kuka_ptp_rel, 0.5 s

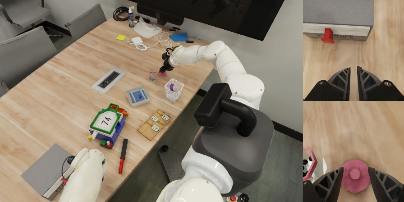R joints -13 -32 -35 -43 111 19 11, 525 -574 36, 55 -9 -83, -17 -99 0, 39. L joints -24 -28 50 -116 -137 15 48, 411 263 113, 38 4 -92, 7 -100 -2, 10. Camera 31 322 956, 34 -52 -78, -83 -56 1

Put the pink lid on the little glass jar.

R: PTP_REL {A1 -1.39, A2 -1.64, A3 0.27, A4 2.66, A5 0.73, A6 0.17, A7 0.75}
R: GRIP(0.0)
L: PTP_REL {A1 3.10, A2 -9.01, A3 -5.73, A4 -4.32, A5 -5.89, A6 -13.03, A7 8.12}
L: GRIP(17.5)
